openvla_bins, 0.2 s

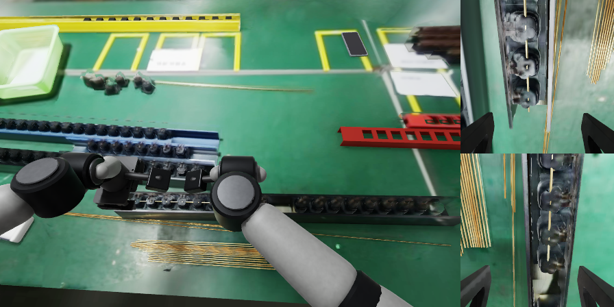R 24 102 536, 6 51 86, 5 -86 50, 62. L -224 95 546, 5 49 87, -5 87 -49, 62. Camera 662, -5 -51 -86

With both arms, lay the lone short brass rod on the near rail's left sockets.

128 128 128 128 128 128 179 128 128 128 128 128 128 178
